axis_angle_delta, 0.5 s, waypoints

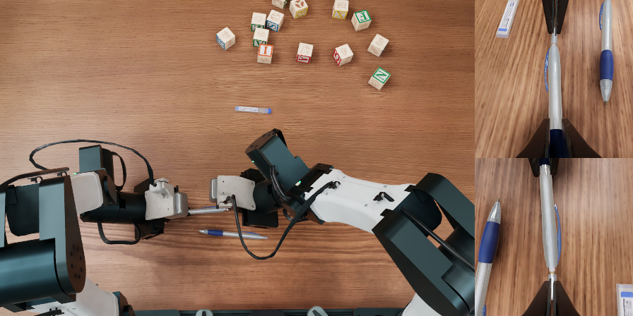R 222 53 19, -2 59 -81, 100 1 -1, 5. L 215 151 16, 6 -79 -61, -100 -8 1, 11. Camera 30 54 898, 32 -1 -95, -1 -100 0

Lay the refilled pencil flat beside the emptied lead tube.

right position: -0.2 0.1 0.2; rotation: 0.29 0.38 0.88 1.1; gripper: 0.1
left position: 0.0 0.0 0.0; rotation: -0.25 0.53 -0.81 0.4; gripper: 0.9
